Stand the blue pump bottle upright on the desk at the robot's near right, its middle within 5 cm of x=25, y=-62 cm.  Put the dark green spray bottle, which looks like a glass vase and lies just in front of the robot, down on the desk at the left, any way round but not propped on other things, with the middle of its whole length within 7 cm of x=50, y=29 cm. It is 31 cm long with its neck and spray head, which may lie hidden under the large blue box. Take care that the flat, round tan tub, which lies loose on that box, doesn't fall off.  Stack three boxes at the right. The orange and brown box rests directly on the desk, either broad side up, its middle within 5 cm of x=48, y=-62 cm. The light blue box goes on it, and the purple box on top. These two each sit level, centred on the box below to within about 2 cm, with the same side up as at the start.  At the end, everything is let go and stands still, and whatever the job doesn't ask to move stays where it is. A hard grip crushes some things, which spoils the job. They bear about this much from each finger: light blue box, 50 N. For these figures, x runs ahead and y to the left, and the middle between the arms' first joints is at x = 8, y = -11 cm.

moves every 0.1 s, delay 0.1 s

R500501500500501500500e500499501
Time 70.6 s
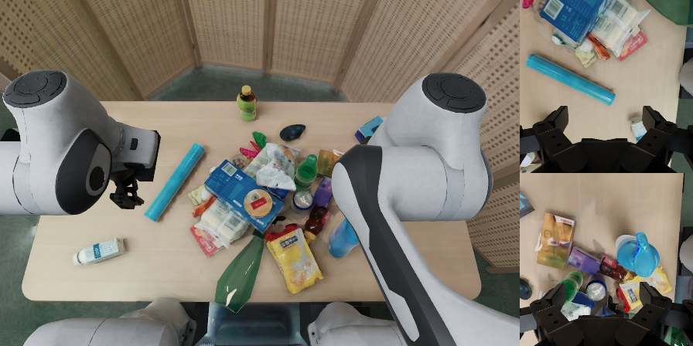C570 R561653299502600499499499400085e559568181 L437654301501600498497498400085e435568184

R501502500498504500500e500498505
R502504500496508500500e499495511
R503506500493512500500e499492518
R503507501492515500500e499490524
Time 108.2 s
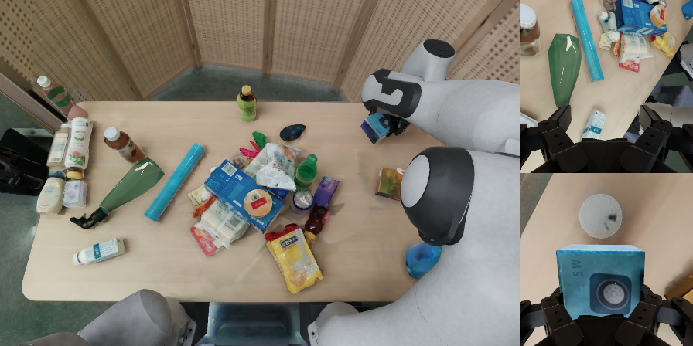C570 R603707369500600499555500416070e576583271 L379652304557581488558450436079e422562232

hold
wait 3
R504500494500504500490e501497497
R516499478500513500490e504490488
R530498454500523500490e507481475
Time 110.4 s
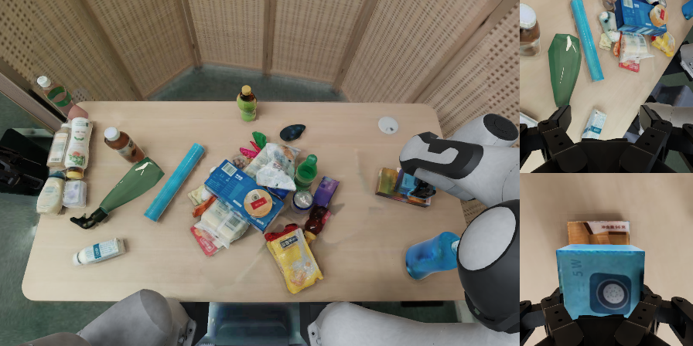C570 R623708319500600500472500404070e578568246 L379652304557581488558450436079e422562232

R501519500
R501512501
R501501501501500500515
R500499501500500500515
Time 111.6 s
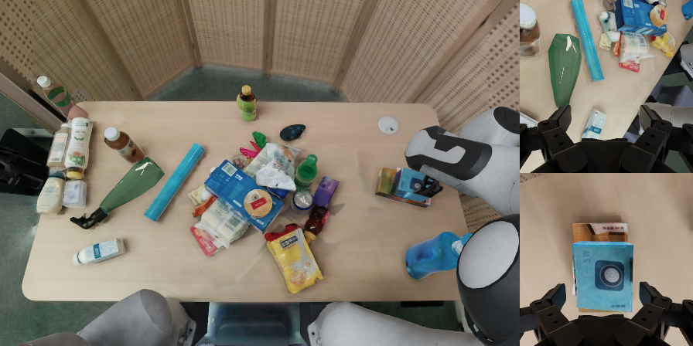C570 R623699320500600500471500404083e575565241 L379652304557581488558450436079e422562232

R500485499499500500481
R500496500499500500490
R500503500
R500502500
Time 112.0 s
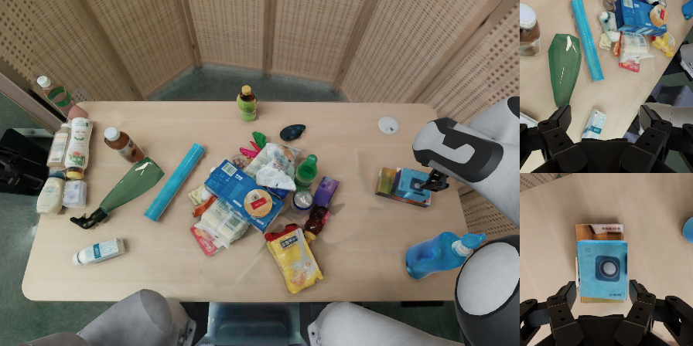C570 R623693319500600499471499404062e572563236 L379652304557581488558450436079e422562232

hold
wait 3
R497501501500498500500e500500500
R490503504499493501500e500501503
R479507507498487503500e499502507
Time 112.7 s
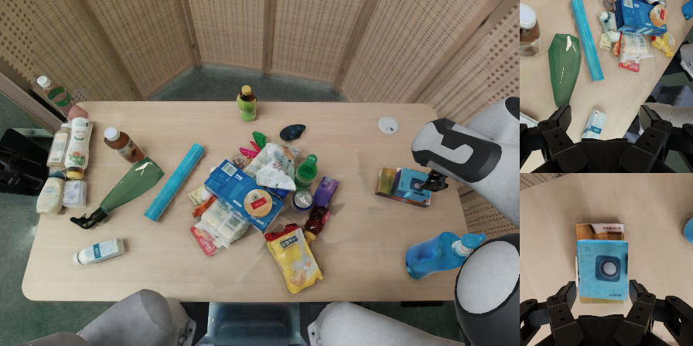C570 R622694320500600499474499403062e573564237 L379652304557581488558450436079e422562232

R470511510497482505500e500503512
R463513513496477507500e499505515
R457513513496473507500e498505517
R452514512496471508500e496506518
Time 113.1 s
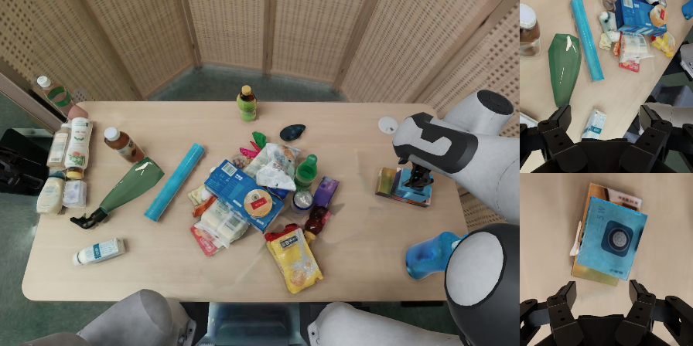C570 R608698323494600493505493400062e572565241 L379652304557581488558450436079e422562232

R447515509496469509500e495506518
R446515507495468511500e495507520
R447514506496469511500e493508520
R449513503496471511500e492507518
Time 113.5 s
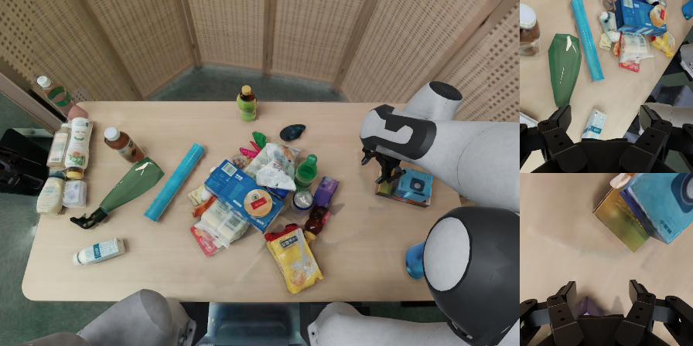C570 R586704326487598482551491414062e569567248 L379652304557581488558450436079e422562232

R452512499497473510500e491507516
R458510498497476509500e492506514
R466507498498481508500e493505511
R475505498498486507500e495504509
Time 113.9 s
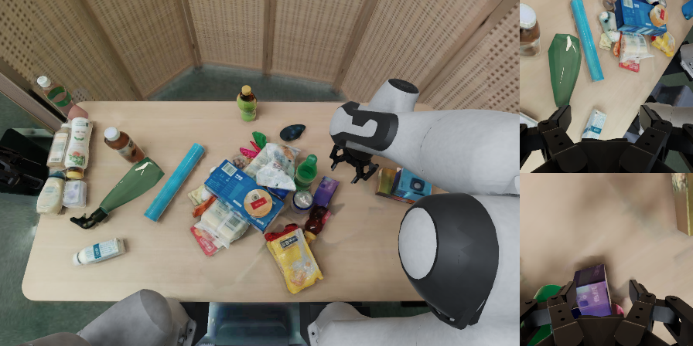C570 R567709325484595472580496440062e566570254 L379652304557581488558450436079e422562232

R486503499499492505500e497503506
R495502501500497502500e499502503
hold
hold
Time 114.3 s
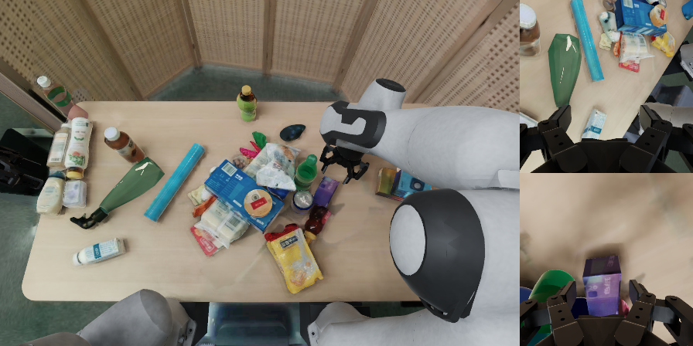C570 R562710325482593469586499449062e564571256 L379652304557581488558450436079e422562232

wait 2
R498509498
R496518495
R494525492
R494524492
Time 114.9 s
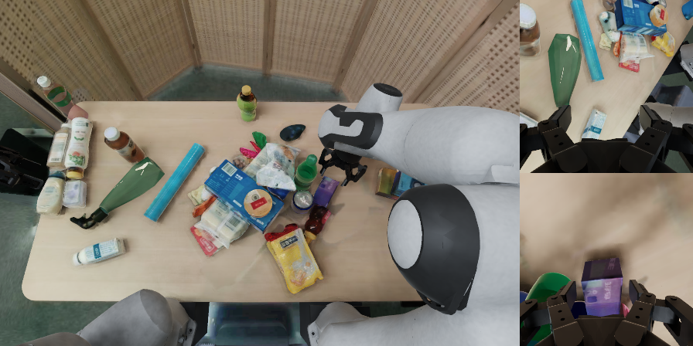C570 R561714324482593469586500449062e564572258 L379652304557581488558450436079e422562232

R496517495
R497513496
R498507498500501500463
R499503499500501500463
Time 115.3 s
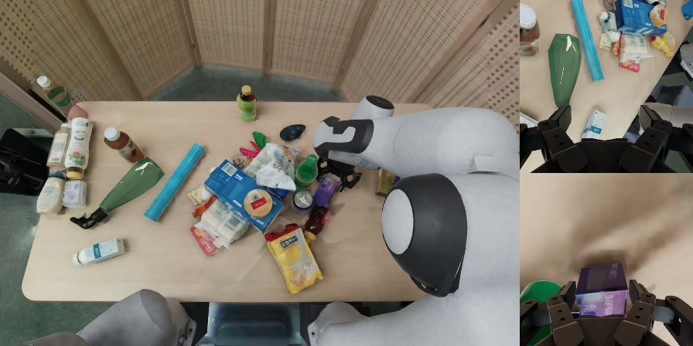C570 R560721321482593469586500449060e564574262 L379652304557581488558450436079e422562232

R500499500500500500467
R500499500500500501476
R499500499500500501482
R499500499500500500481
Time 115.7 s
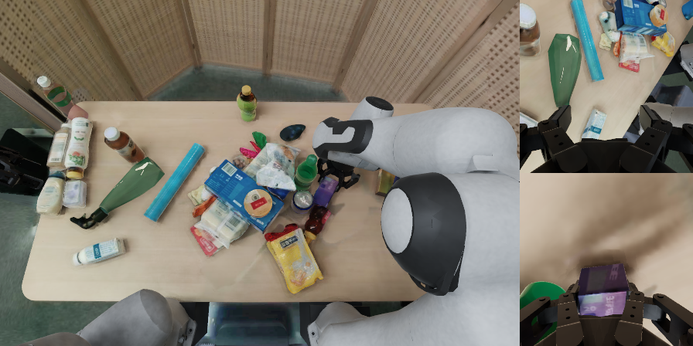C570 R560722321482593469586500448044e564574262 L379652304557581488558450436079e422562232

R502491501500500500482
R505483503
R510470503
R513465501
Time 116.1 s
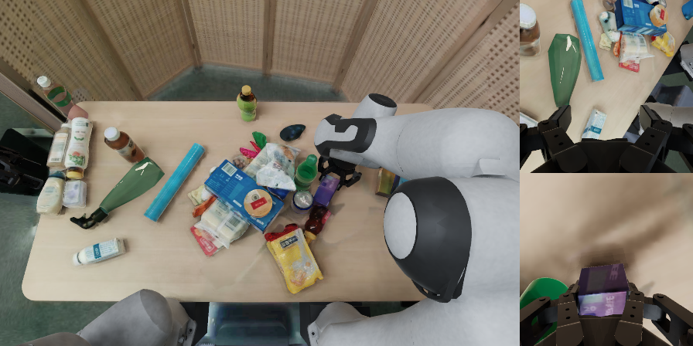C570 R561717322481593470586500448044e564572259 L379652304557581488558450436079e422562232

R515461497
R515459495
R510475496
R503492498
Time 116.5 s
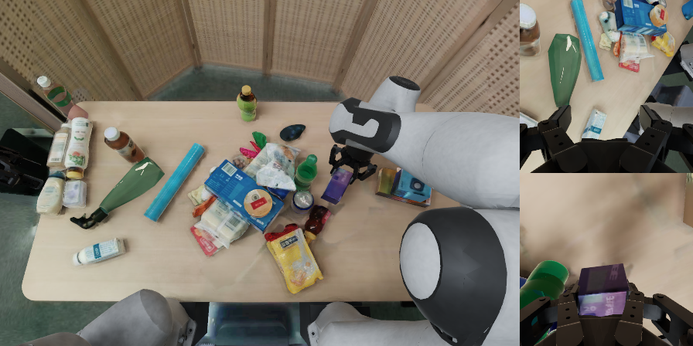C570 R566702322481593470585500448044e565567250 L379652304557581488558450436079e422562232

R499506499
R500503500
R501498501
R501498500
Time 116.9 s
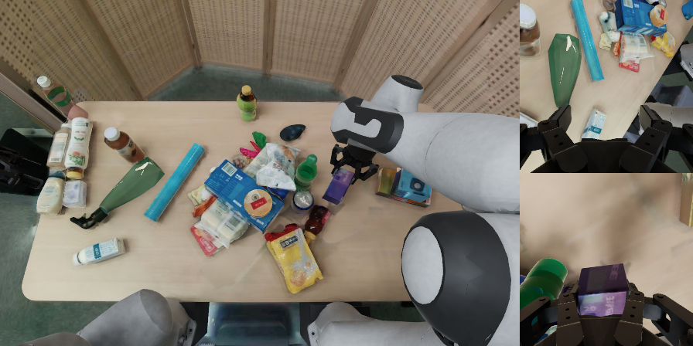C570 R566702321481593469586500448044e565567249 L379652304557581488558450436079e422562232

hold
hold
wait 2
R507499502500504500490e502500500
R524497505500516499490e508500499
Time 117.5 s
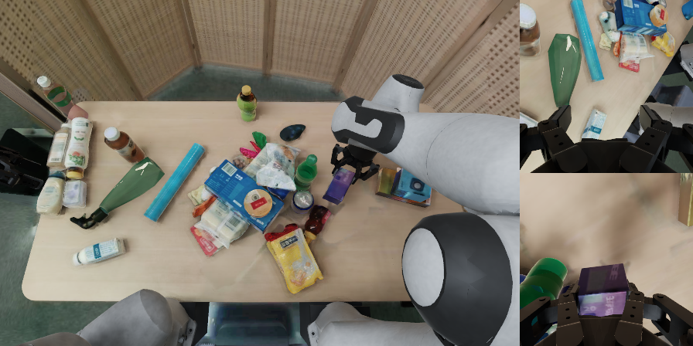C570 R567702321481593469585500448044e565567249 L379652304557581488558450436079e422562232

R548494509501530499490e517500498
R571492509502541500490e523501495
R583491505502548501490e526501493
R588490498501551501490e526501491
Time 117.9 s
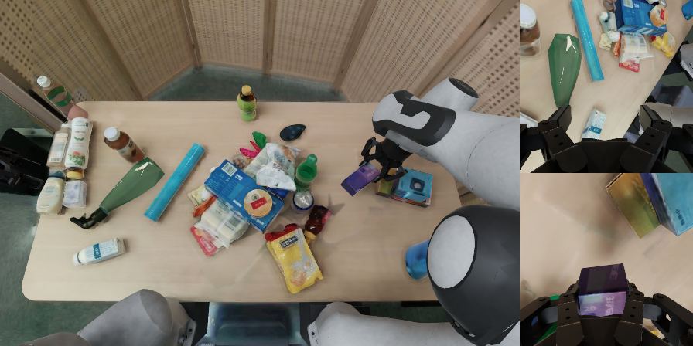C570 R590699324471594483549499413044e572567247 L379652304557581488558450436079e422562232

R586489491500549501490e524501489
R577489486500543502490e521501488
R559491485501534502490e515500490
R534496491501520501490e509500494
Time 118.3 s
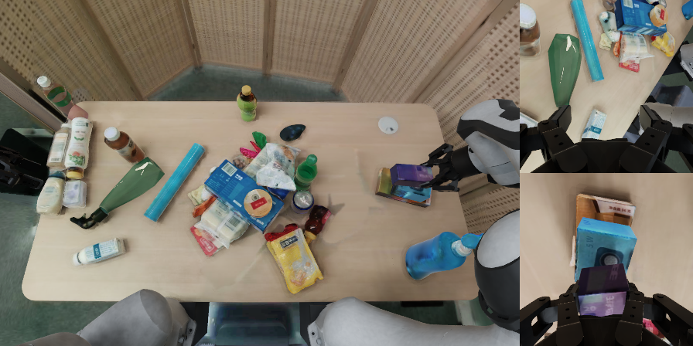C570 R625695318465594506483500402044e581567242 L379652304557581488558450436079e422562232

R510499499500507500490e502500498
R497500504
R498500503
hold
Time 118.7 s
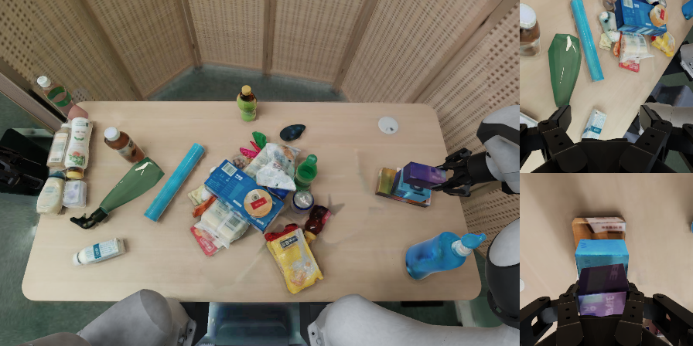C570 R631694317466593510471500404044e583567241 L379652304557581488558450436079e422562232

hold
hold
hold
R500508501
R500517500
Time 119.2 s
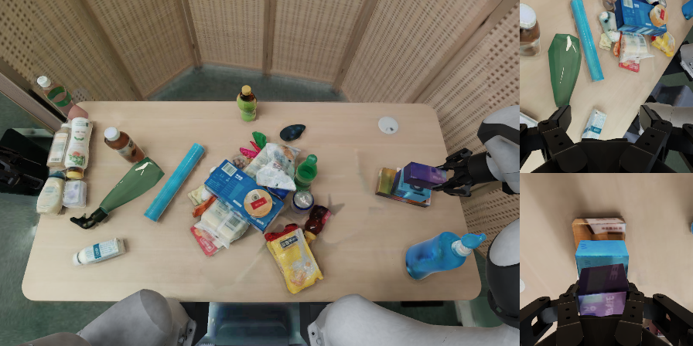C570 R631694317466593510471499404044e583567241 L379652304557581488558450436079e422562232

R500518500
R499511501
R499501501501500500529
R499499501501500500529
